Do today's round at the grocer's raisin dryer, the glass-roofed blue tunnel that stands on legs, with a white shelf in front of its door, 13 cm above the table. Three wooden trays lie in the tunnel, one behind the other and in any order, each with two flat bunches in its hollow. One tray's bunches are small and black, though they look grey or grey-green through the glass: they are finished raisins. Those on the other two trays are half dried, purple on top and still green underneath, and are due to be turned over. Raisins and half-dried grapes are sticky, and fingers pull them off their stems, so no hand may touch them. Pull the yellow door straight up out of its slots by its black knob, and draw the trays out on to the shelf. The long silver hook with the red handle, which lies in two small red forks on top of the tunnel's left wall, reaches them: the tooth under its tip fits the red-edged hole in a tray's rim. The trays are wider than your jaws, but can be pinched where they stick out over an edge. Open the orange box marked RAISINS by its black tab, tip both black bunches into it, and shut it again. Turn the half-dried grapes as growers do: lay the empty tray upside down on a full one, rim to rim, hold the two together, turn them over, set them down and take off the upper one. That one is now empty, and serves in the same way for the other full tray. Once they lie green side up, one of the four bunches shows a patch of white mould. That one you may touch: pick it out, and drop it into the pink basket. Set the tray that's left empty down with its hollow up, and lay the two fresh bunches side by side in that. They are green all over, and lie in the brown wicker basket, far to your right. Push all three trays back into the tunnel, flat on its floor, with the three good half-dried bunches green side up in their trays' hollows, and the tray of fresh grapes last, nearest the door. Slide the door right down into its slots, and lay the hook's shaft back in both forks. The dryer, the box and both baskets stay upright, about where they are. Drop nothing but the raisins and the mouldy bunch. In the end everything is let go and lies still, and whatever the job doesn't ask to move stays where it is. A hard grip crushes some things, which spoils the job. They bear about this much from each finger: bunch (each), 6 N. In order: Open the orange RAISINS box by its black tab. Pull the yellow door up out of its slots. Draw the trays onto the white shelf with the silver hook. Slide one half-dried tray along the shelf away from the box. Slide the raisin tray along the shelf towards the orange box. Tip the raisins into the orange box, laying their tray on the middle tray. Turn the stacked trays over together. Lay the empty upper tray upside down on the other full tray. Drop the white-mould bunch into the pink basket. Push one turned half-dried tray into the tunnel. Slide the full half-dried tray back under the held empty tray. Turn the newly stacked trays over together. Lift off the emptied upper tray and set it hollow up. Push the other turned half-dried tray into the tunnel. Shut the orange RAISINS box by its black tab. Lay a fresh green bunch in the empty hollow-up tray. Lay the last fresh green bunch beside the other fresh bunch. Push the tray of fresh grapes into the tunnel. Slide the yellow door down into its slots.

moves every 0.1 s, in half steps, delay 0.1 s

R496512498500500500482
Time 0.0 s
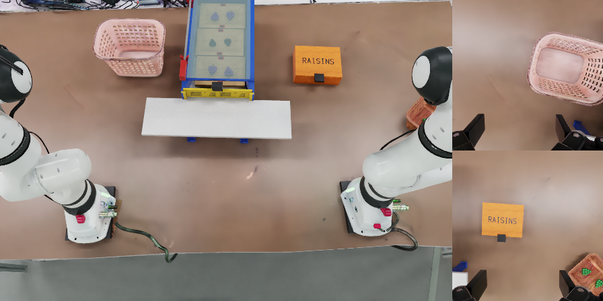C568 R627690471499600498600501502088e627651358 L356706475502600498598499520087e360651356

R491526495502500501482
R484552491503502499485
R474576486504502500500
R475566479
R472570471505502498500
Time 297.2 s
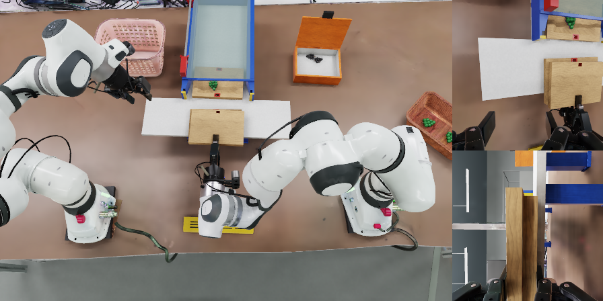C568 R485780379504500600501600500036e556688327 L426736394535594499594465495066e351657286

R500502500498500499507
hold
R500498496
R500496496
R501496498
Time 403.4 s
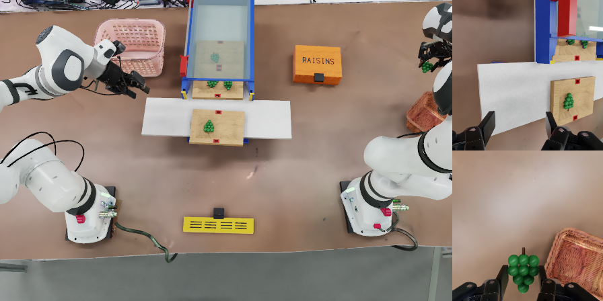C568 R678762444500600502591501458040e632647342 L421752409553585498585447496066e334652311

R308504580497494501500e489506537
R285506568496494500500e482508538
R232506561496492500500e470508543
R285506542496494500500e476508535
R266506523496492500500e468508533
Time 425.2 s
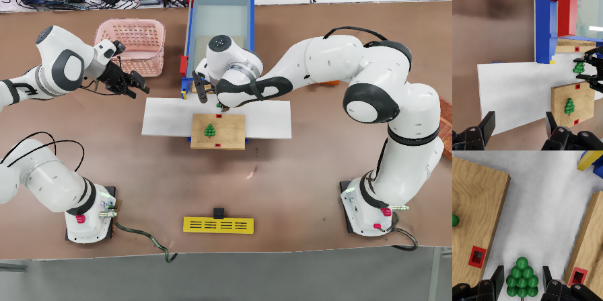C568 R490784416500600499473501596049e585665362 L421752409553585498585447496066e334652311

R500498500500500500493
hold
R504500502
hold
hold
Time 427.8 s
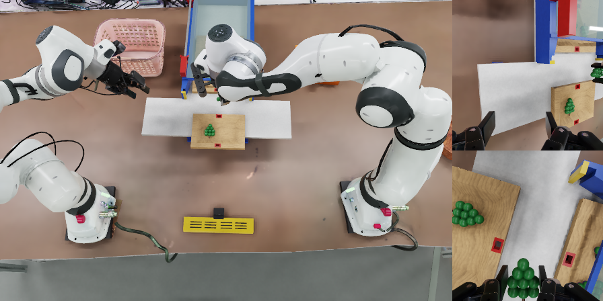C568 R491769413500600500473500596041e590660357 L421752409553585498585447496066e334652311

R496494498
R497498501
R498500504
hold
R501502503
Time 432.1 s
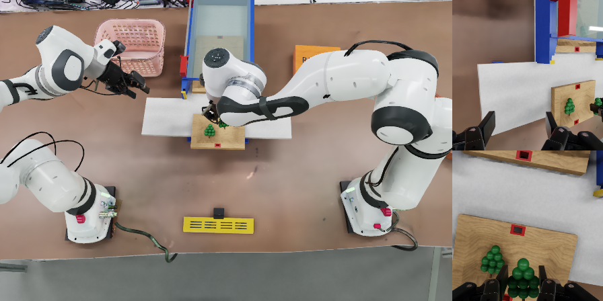C568 R492768389501600499599499514041e592655345 L421752409553585498585447496066e334652311

R516494484503532504500e521488482
R516496488503522504500e520488484
R514496492503516504500e518490487
R513496493503510504500
R512496495503508504500
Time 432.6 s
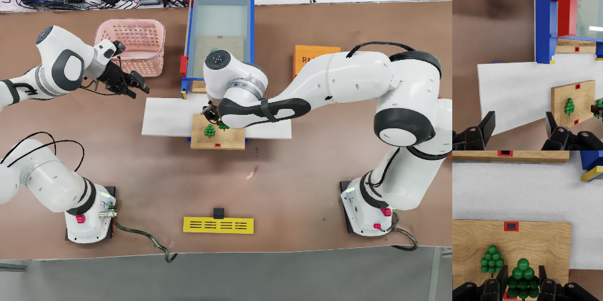C568 R492768387501600498600499501041e593655344 L421752409553585498585447496066e334652311

R510496494503508504500
R510496494503508504500
R510496494504506502500
R509496496
R505498498
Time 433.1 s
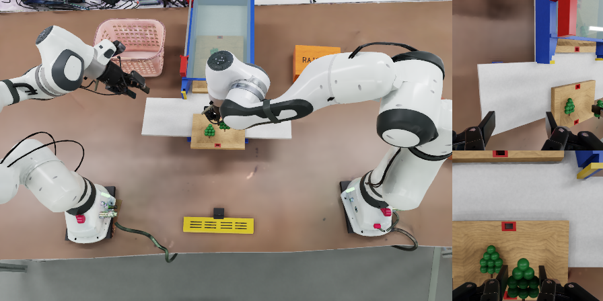C568 R493767387500600499600500497041e594654343 L421752409553585498585447496066e334652311

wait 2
R498502504
R496502503
R496502503
R496502503
R496502503
R496502503
R496502503
R498510504
R497520505
R499536506
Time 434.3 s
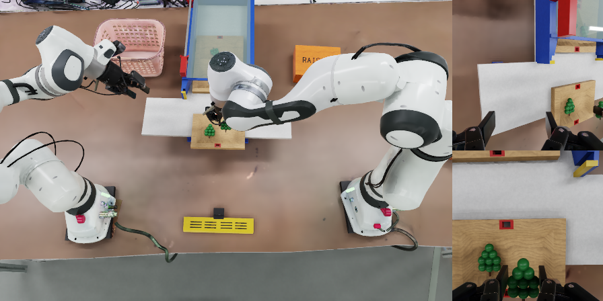C568 R494767386500600500600500497041e595653343 L421752409553585498585447496066e334652311

R499552506
R502560505
R503562506
R503554506
R502546505
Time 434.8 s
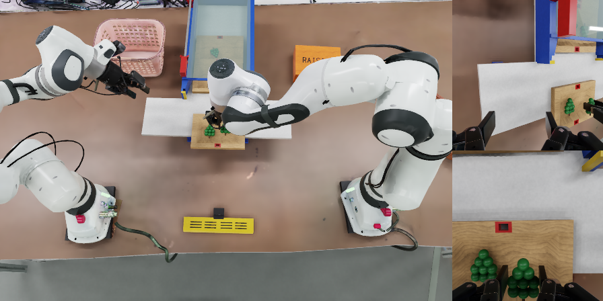C568 R494776387500600500600500497041e592655344 L421752409553585498585447496066e334652311

R503536504
R503530504
R504520505
R504512505
R504506505
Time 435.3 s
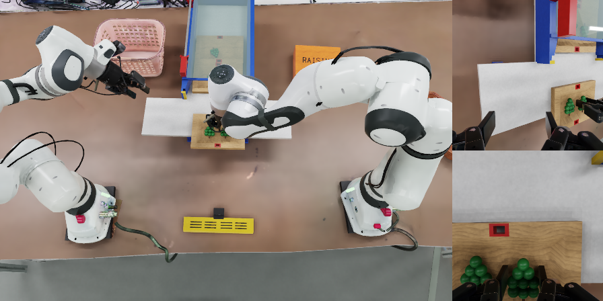C568 R494782387500600500600500497041e589657345 L421752409553585498585447496066e334652311

R504504505
R504502505502498501507
R504502502502498501507
R504502502
hold
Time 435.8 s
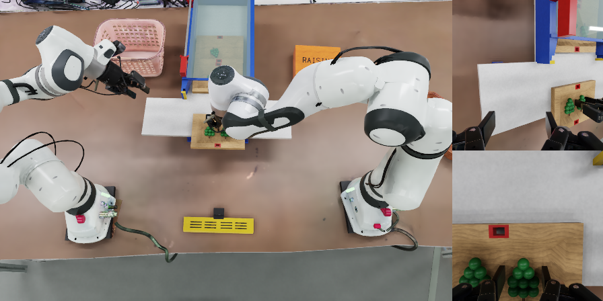C568 R494782387500600500600500497048e589657345 L421752409553585498585447496066e334652311

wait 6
R502486501
R503474499
R503450499
R504428497
R506412497
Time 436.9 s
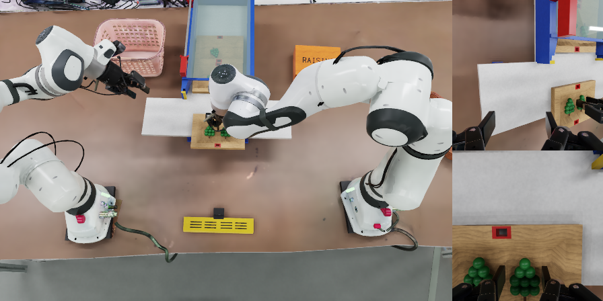C568 R493780388498600501600502497048e591656345 L421752409553585498585447496066e334652311

R507402495
R502414488496500495518
R500428479496500495518
R491462458496500495515
R483488439496500495506
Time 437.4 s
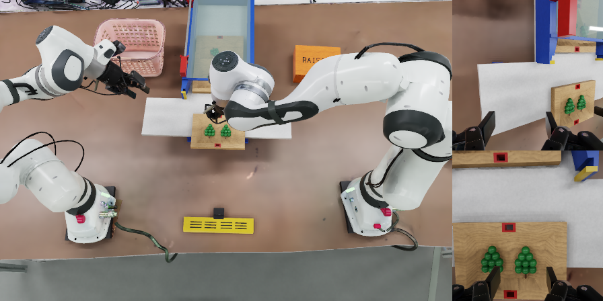C568 R494765387497600502600503497063e597653342 L421752409553585498585447496066e334652311

R475508416497500494500
R473518403497502494500
R474522406497504494500
R478524420498504495500
R480522437498504495500
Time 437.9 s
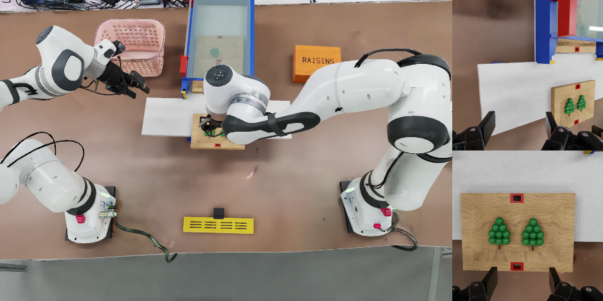C568 R490765374498600501600502499066e597652339 L421752409553585498585447496066e334652311

R482520449
R484518459
R484516466
R485514474
R484512475
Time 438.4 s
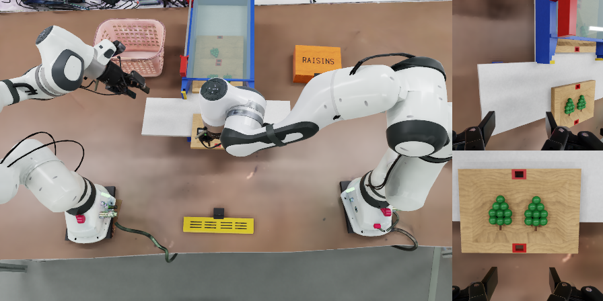C568 R488767366499600500600501498066e595653338 L421752409553585498585447496066e334652311

R484512475
R482512474
R482512474
R483512477
R485512482
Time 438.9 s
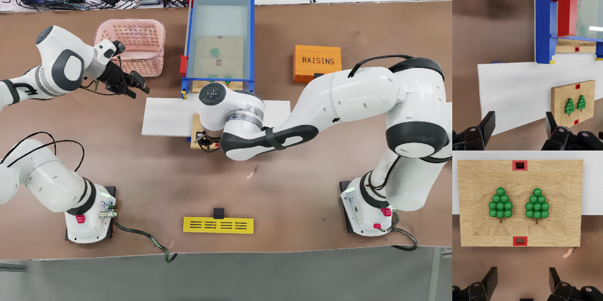C568 R488768363500600500600500498066e595653338 L421752409553585498585447496066e334652311

R484510487
R485510490
R487508491
R487508491
R487508491
R486508492
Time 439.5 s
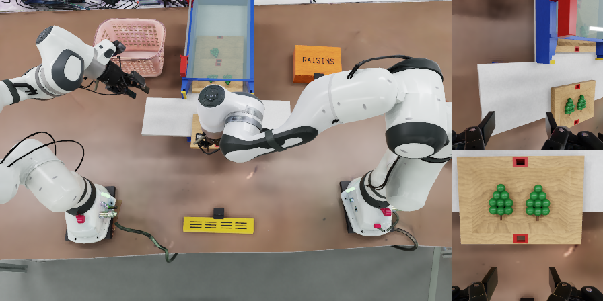C568 R487768362500600500600500498066e594653338 L421752409553585498585447496066e334652311

R487504495
R489500499
R493498501
R496498503
hold
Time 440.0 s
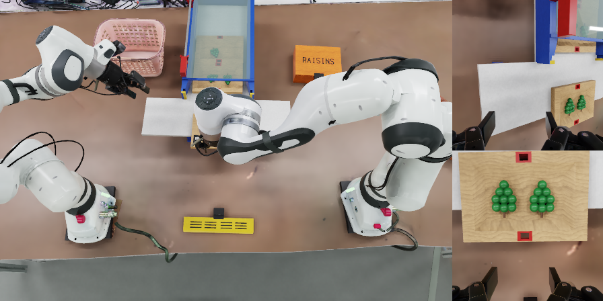C568 R486769361500600500600500497066e593654338 L421752409553585498585447496066e334652311

R504498502
R504498500
R506498501
R506498501
R506498501
R506498501
R506498501
R504510500
R504520500
R504542500
R503564499
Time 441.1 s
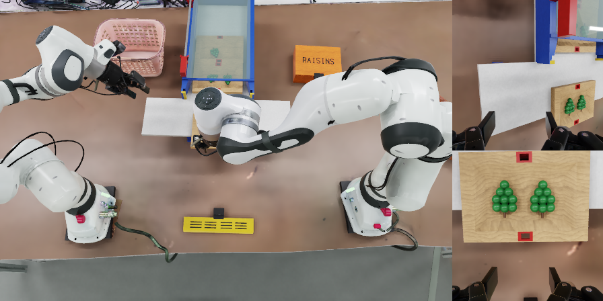C568 R486770361500600500600500497066e592654338 L421752409553585498585447496066e334652311

R502574501
R497578501
R495566502
R495552502
R495532502502500505500
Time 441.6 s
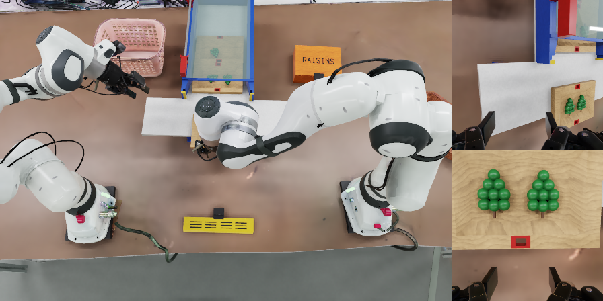C568 R486781360502600500600498497066e588657339 L421752409553585498585447496066e334652311

R495516502502500505500
R496508503502500505500
R497504501502502505500
R497504501501502507500
R497504501501500507500
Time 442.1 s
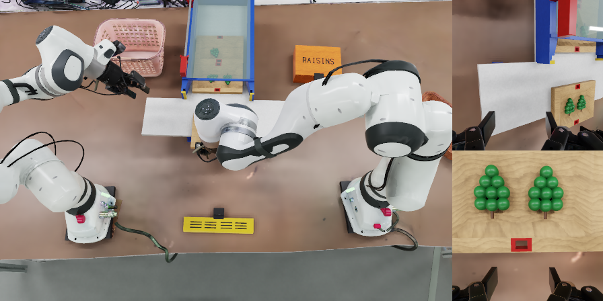C568 R486784361502600500600498497066e586658340 L421752409553585498585447496066e334652311

R500504509
R504502518
R504500530
R502498538
R502498542
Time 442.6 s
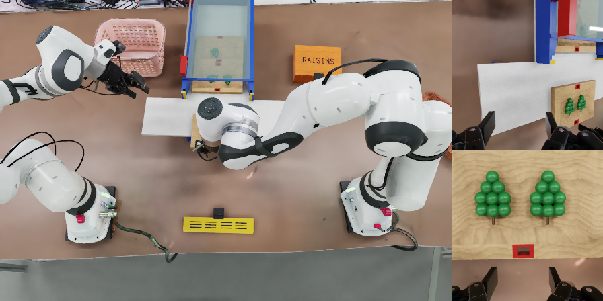C568 R486785363500600500600500496066e586658340 L421752409553585498585447496066e334652311

R501500544
R497500551
R496500557
R492500569
R490502577
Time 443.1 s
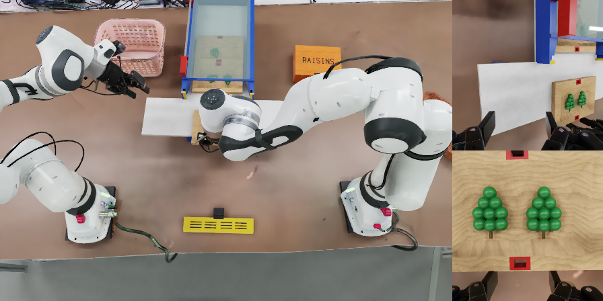C568 R487784371500600501600500495066e586658342 L421752409553585498585447496066e334652311

R488504580
R488504580
R486504579
R487504577
R488504576
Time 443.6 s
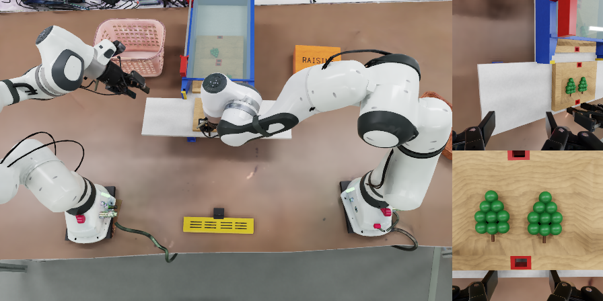C568 R487784385498600502600502496066e585659346 L421752409553585498585447496066e334652311

R490504577495496497500
R491504575496496495500
R490502577495498497500
R491502579495496497500
R492502582495496497500
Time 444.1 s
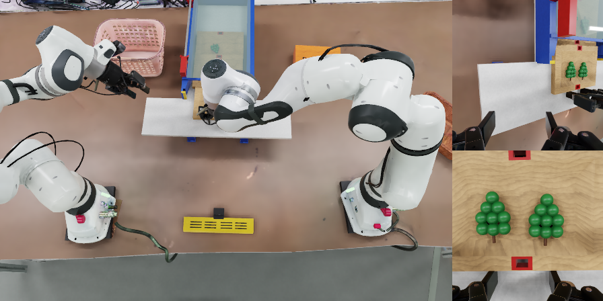C568 R487784398499600503600502496066e583662350 L421752409553585498585447496066e334652311

R492502582495496497500
R492502582495496497500
R492502582495498497500
R491504584494498499500
R489504583492496498500
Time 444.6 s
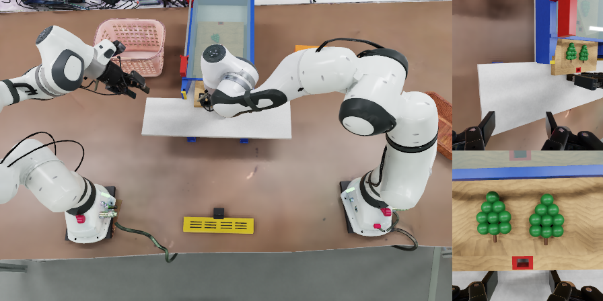C568 R487784411499600503600501496066e581665355 L421752409553585498585447496066e334652311

R489504583492496498500
R489502578494496499500
R489502574494496499500
R488502560494496499500
R488502548494496499500
